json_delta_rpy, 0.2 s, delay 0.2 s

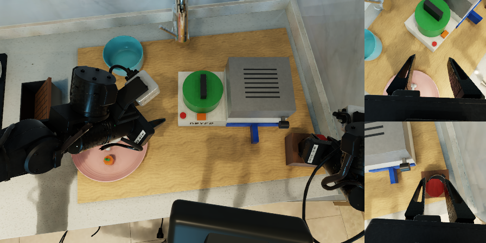R 376 -236 149, 64 -4 -77, -5 -100 1, 29. L 380 131 185, 52 -47 -71, -67 -74 0, 50. Camera 208 44 702, 30 4 -95, 13 -99 0

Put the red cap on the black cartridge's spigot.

{"right": {"position": {"x": 1.4, "y": -4.1, "z": -3.6}, "grip": 0.00}}
